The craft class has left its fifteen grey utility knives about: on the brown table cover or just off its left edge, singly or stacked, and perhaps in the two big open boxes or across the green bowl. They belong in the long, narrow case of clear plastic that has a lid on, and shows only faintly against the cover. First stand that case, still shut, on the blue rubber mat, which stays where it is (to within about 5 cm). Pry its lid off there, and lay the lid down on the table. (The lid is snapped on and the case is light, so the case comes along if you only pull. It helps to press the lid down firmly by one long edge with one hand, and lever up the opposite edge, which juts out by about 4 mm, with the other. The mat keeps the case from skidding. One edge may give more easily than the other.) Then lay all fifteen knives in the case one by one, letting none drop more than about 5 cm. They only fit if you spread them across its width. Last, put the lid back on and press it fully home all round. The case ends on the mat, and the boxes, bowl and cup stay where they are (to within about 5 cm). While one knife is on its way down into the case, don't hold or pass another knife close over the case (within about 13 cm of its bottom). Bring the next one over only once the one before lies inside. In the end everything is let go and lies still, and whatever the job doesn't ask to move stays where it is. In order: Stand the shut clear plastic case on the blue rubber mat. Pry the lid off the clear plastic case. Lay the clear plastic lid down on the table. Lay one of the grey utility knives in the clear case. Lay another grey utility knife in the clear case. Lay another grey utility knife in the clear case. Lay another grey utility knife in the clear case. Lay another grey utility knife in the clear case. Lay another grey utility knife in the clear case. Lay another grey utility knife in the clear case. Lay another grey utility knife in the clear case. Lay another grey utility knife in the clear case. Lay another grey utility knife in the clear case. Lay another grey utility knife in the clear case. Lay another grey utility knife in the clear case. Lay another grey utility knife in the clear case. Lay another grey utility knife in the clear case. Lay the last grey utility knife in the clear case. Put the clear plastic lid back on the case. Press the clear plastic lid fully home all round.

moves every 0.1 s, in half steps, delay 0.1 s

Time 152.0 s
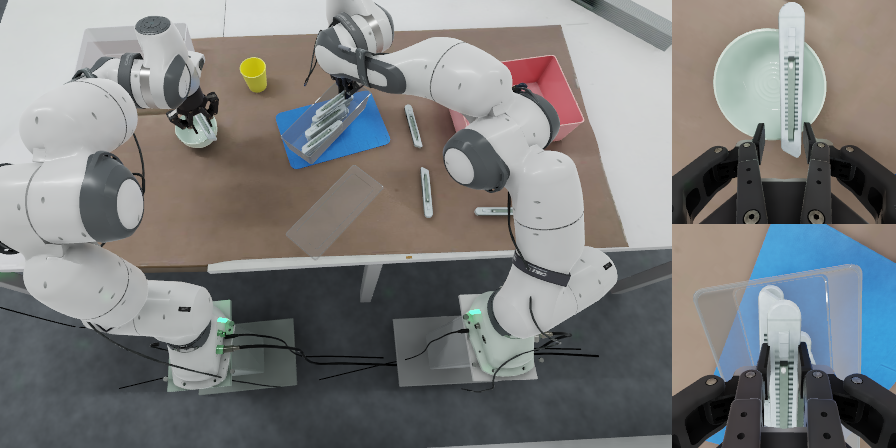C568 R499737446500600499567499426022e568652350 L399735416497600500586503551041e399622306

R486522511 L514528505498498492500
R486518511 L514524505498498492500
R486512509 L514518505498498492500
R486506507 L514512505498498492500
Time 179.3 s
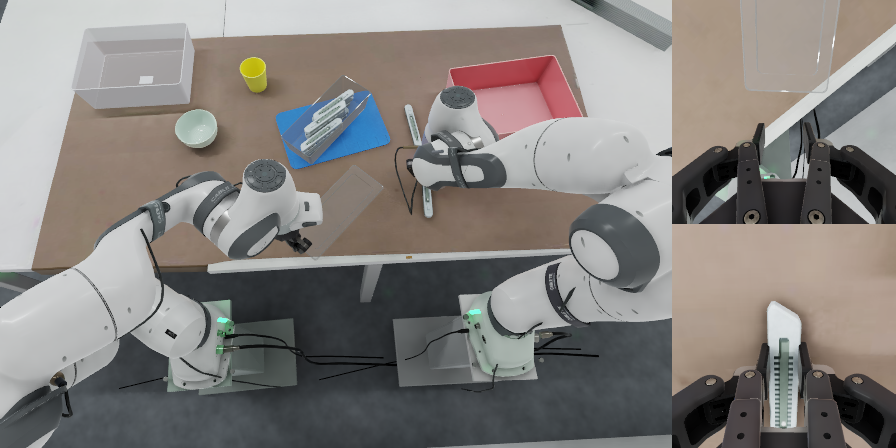C568 R556753384500600500600500500023e597617298 L465734329500600500577500436041e385628249

hold
R496456502
R494412506
R477400523498510500490
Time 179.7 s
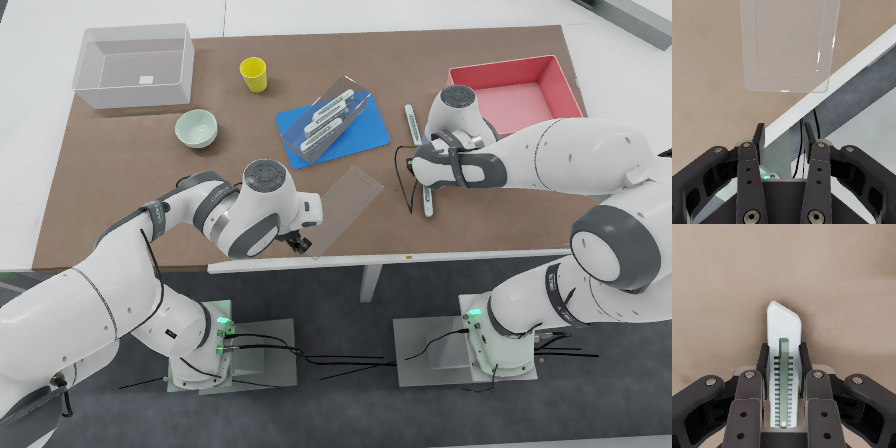C568 R556751384500600500600500500023e597617297 L465734329500600500577500436041e385628249

R460404538500518500490
R448434550500526500490
R438462557498530500490
R433482563496530500490
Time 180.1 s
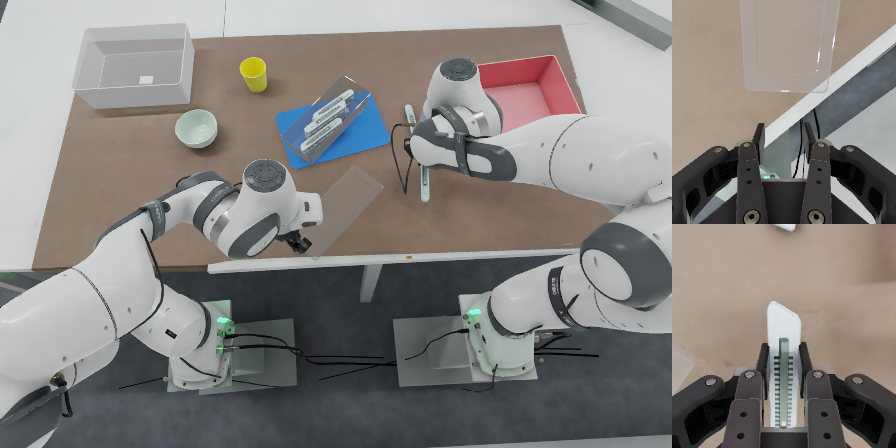C568 R551735389500600502600501494023e599617292 L465734329500600500577500436041e385628249

R431496571494530500490
R429502577492530498490
R429504581492530498490
R428504583492530498490
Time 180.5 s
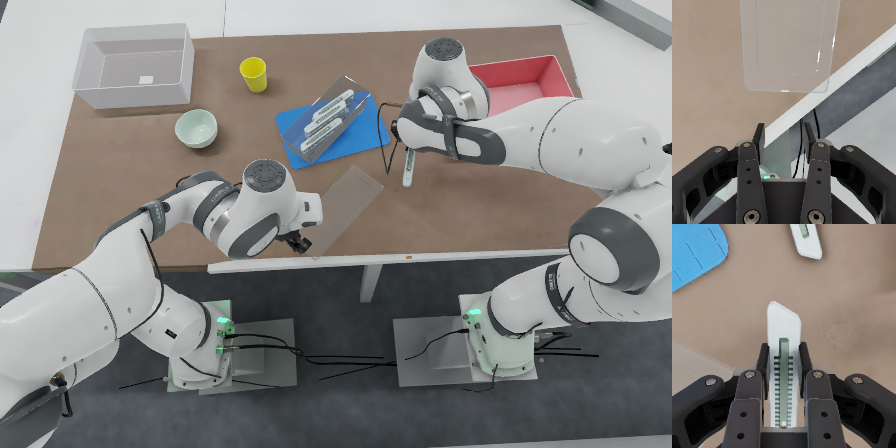C568 R542730397498600502598502480023e596618299 L465734329500600500577500436041e385628249

R430504583494530496490
R432504583494530496490
R430504583494530496490
R430506583496528496490
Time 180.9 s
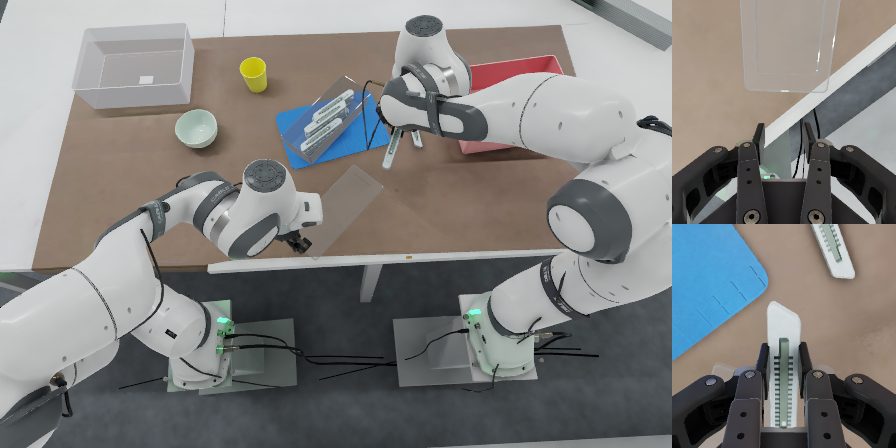C568 R533727407498600501594502466023e591620310 L465734329500600500577500436041e385628249

R428508583496528494490
R427512581496528494490
R425516581496530496490
R422518583496530496490
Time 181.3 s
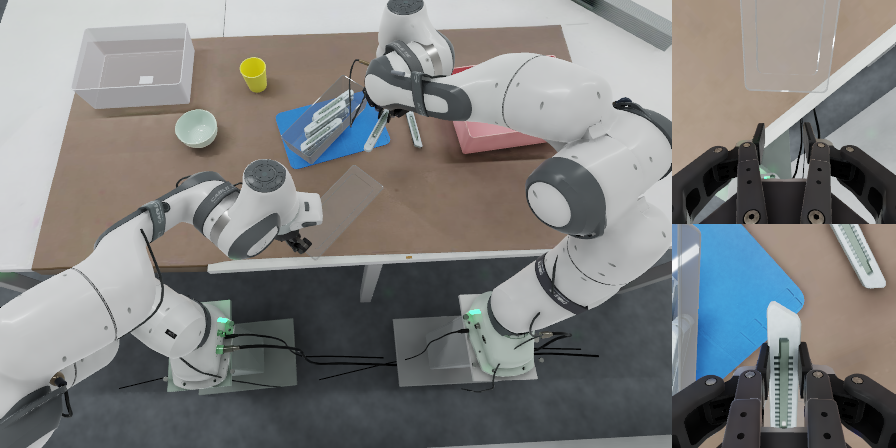C568 R524724417498600501589502454023e587623320 L465734329500600500577500436041e385628249

R424520583496530496490
R424520583496528494490
R424520585496528494490
R424520585496530494490
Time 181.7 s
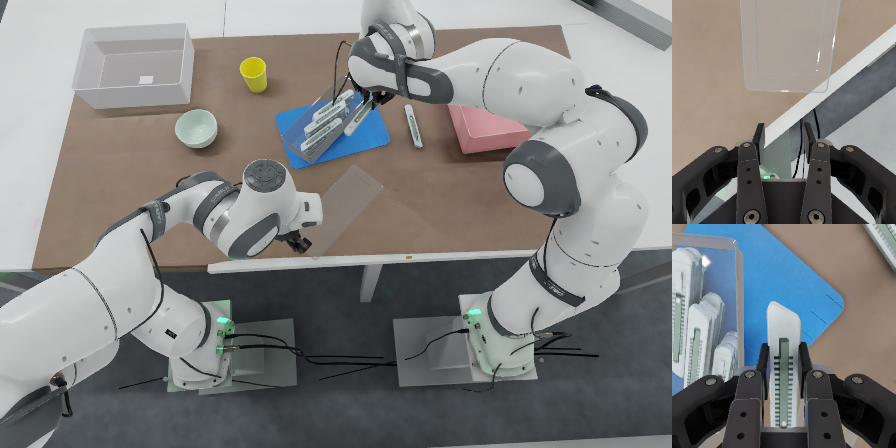C568 R515723427497600500582502442023e582629330 L465734329500600500577500436041e385628249

R424522587498530494490
R426530587498532494490
R426538585498534494490
R445540566498526492490
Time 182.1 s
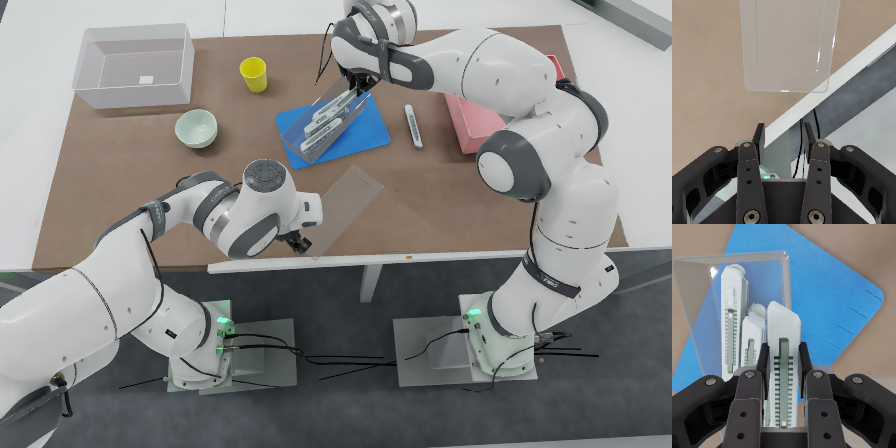C568 R506721437497600499572502431022e576637339 L465734329500600500577500436041e385628249

R456552554500516492490
R464560545500510492490
R473566533500506494490
R479568525500504494490
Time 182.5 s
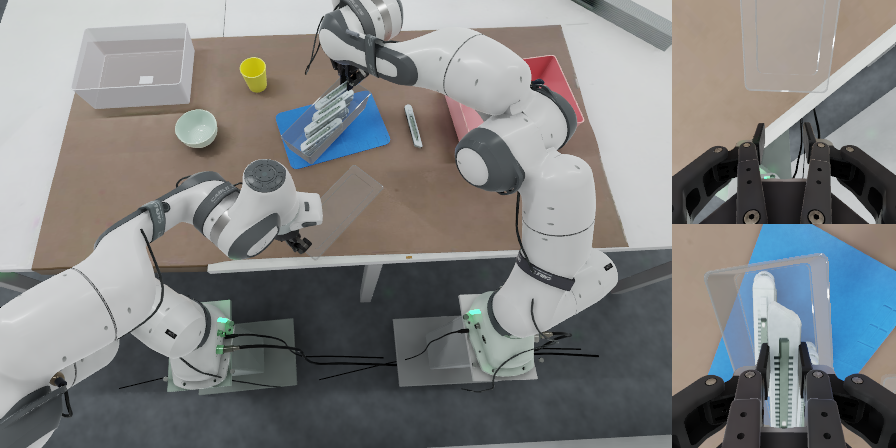C568 R500725443497600499567501426023e571646346 L465734329500600500577500436041e385628249

R485562519502504492490
R485558517502504492490
R485552517504504494490
R483550519504504494490
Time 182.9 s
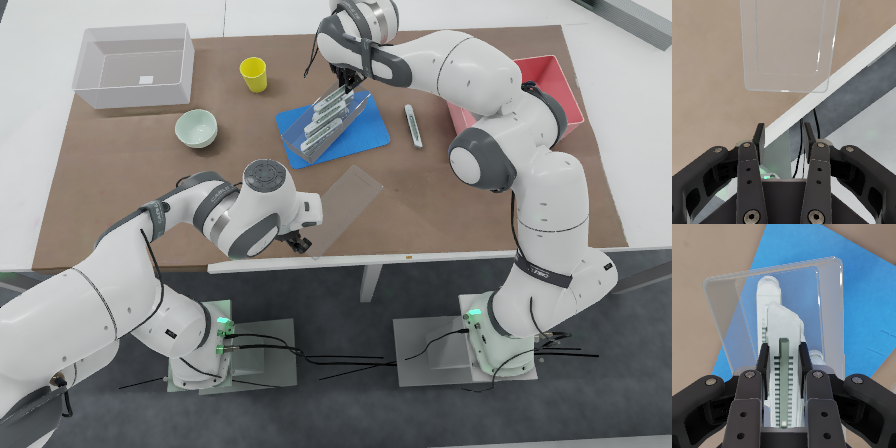C568 R499729445498600498567500426023e569649349 L465734329500600500577500436041e385628249

R485550519504504494490
R483552521504504494490
R483554523504504494490
R483550521504504496490
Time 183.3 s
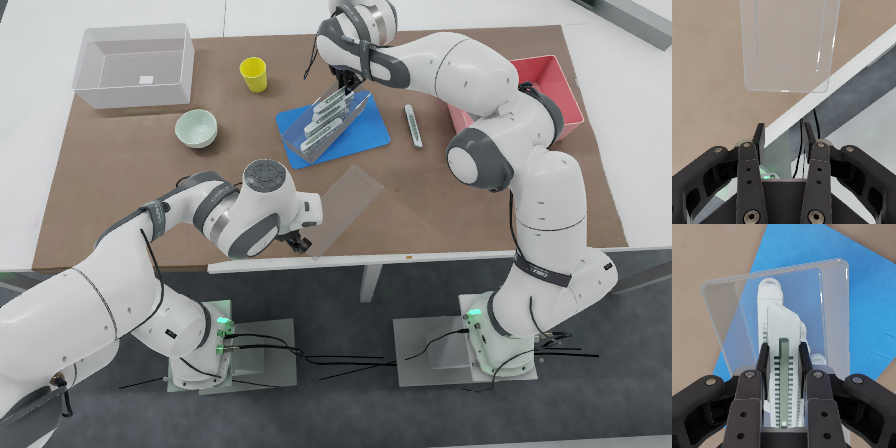C568 R499732445498600497567499426023e569651349 L465734329500600500577500436041e385628249

R483544519504504496490
R485540517504502496490
R485536515504502494490
R485534513504502494490
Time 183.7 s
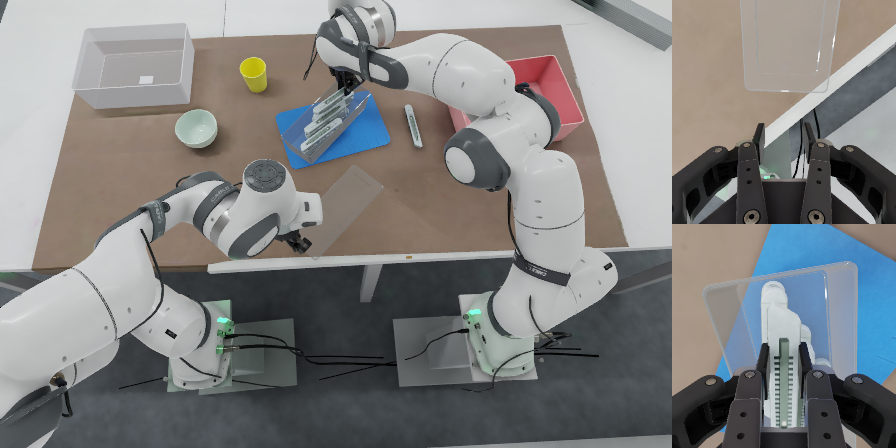C568 R499733446498600497567499425023e568652350 L465734329500600500577500436041e385628249

R487534513504502494490
R488532511504502496490
R490524510
R496512506
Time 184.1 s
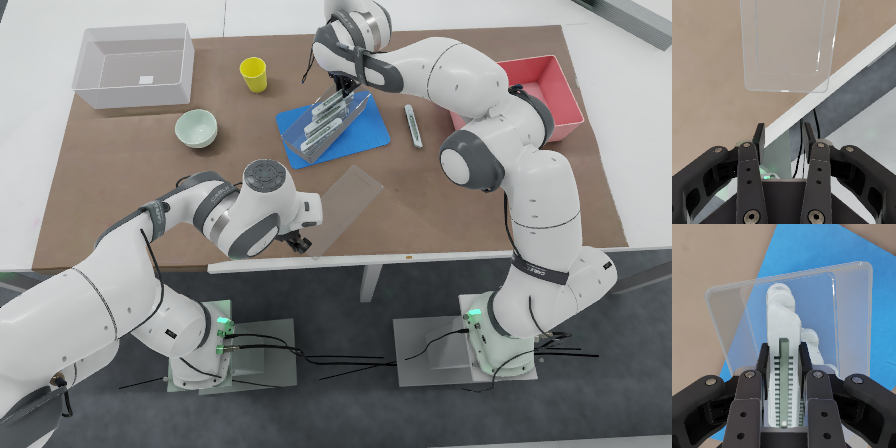C568 R497737447500600499566499425023e567654351 L465734329500600500577500436041e385628249

hold
R504492500
R504490498
R504494496
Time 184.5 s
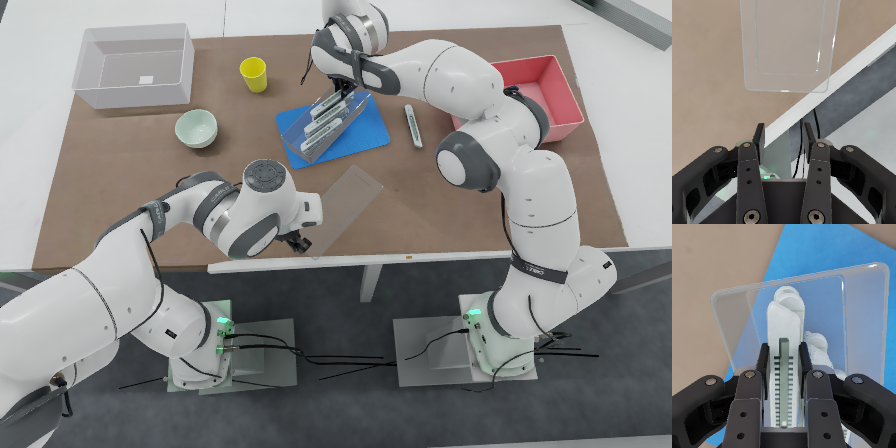C568 R496738448500600500566500425023e566656352 L465734329500600500577500436041e385628249

R504496494
R504496494
R504496494
R504496494
R504498494
R504498492
R504500492
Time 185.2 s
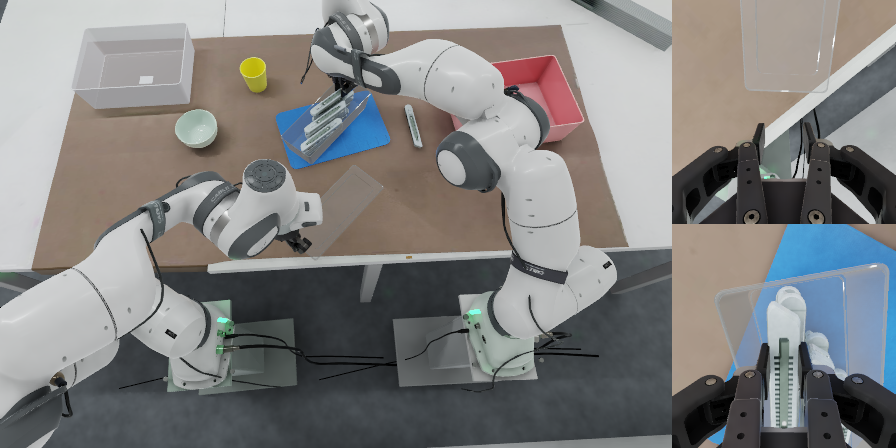C568 R496738449500600500566500425023e566656352 L465734329500600500577500436041e385628249

R504500492
R504502492
R504502494
R504500496
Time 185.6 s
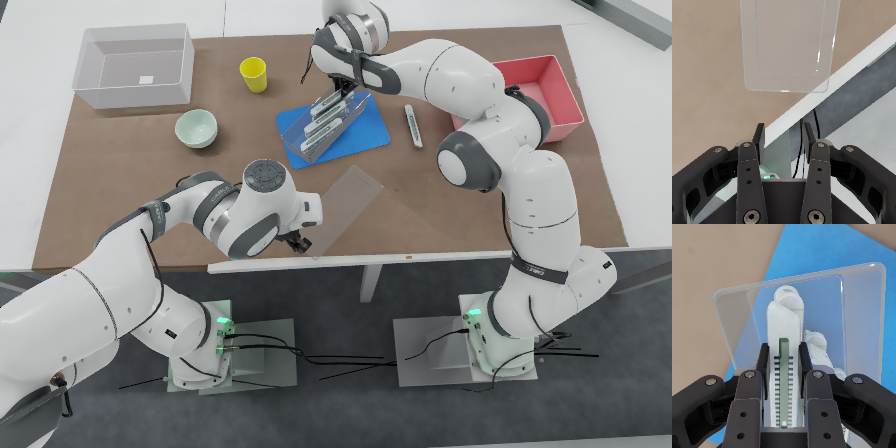C568 R497738448500600500566500425023e566655351 L465734329500600500577500436041e385628249

hold
hold
hold
hold
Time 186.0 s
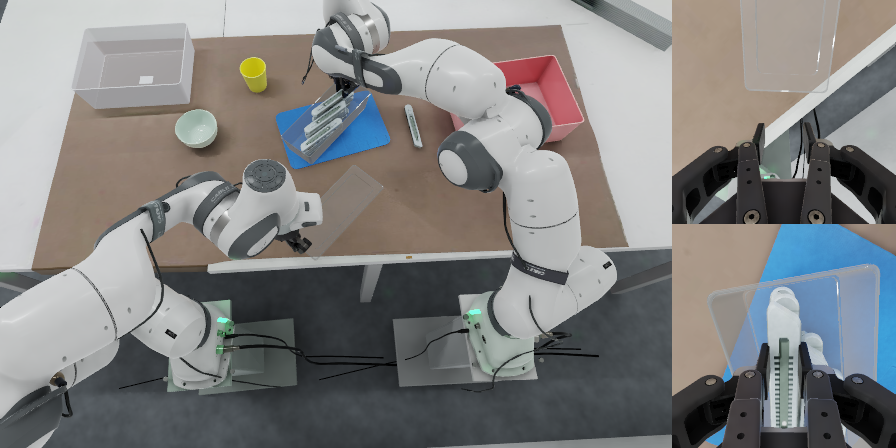C568 R497737448501600500566499425023e566655351 L465734329500600500577500436041e385628249

hold
R496502500500500500519
R496502500500500500519
R496502500500500500519
R496502500500500500513
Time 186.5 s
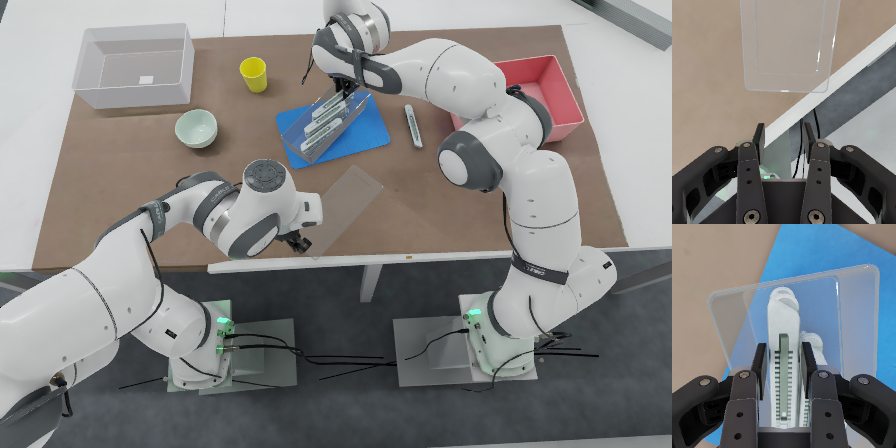C568 R497737448500600500566499425034e566655351 L465734329500600500577500436041e385628249

hold
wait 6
R512468495
R524434489500498500500
R547430478500482500500
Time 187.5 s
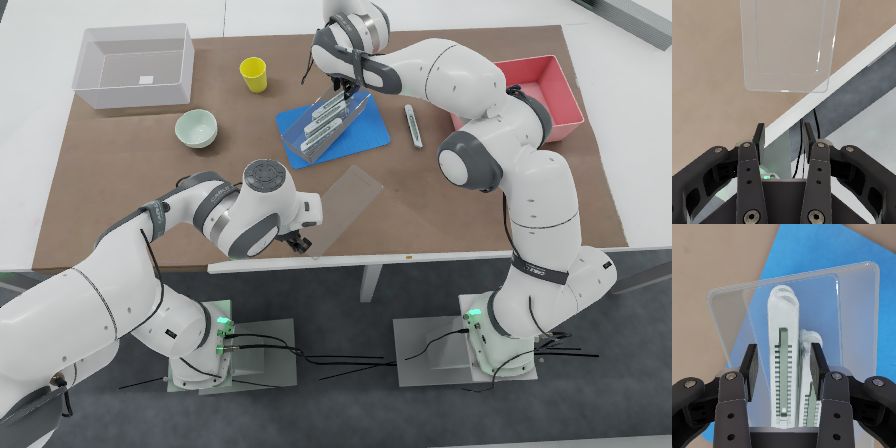C568 R497737447501600499566499425041e567654351 L465734329500600500577500436041e385628249

R565438467500464500500
R584464455500452500500
R596486446498448500500
R598500444500448502500
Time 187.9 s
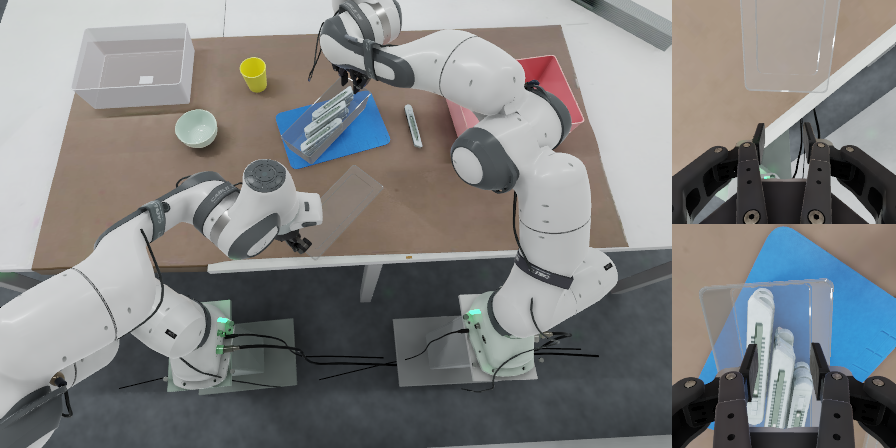C568 R505728444501600499576498435041e571646347 L465734329500600500577500436041e385628249

R599504442502448502500
R599506442502448502500
R599506440504448504500
R597506442504448504500
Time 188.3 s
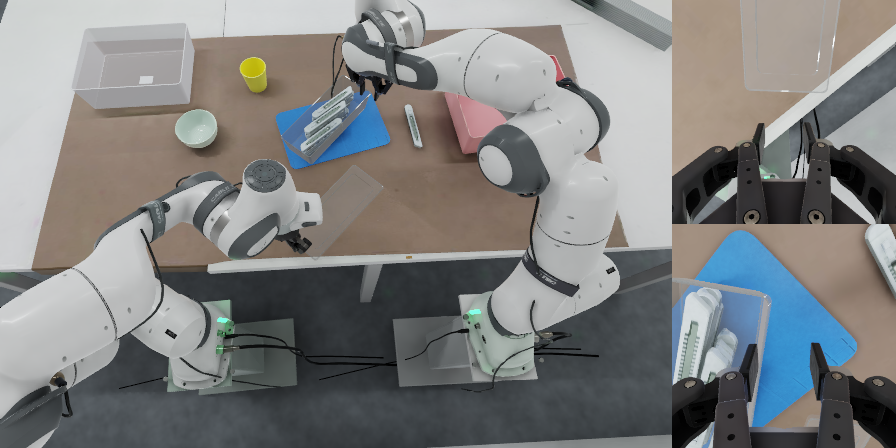C568 R518729438502600498589497455041e579637340 L465734329500600500577500436041e385628249

R597506442504448504500
R595506442502450504500
R592506444502450504500
R590508446504450506500
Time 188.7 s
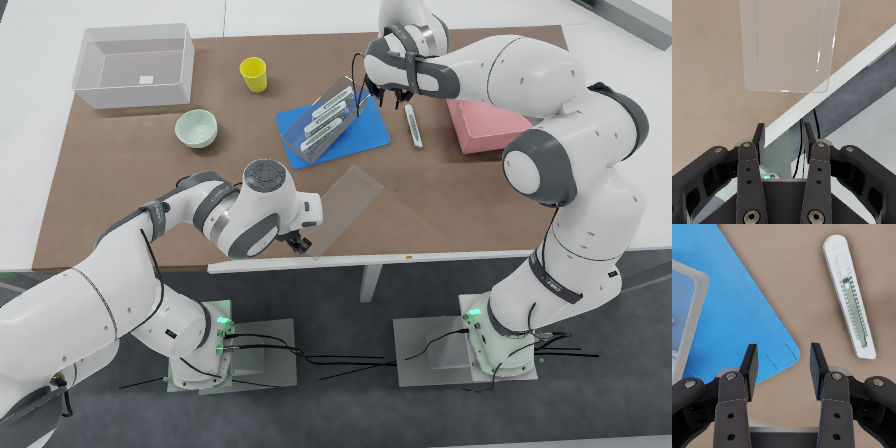C568 R532731430503600498597497478041e585629332 L465734329500600500577500436041e385628249

R588508446504448508500
R582514449504448508500
R576518451502448508500
R558530460502464508500
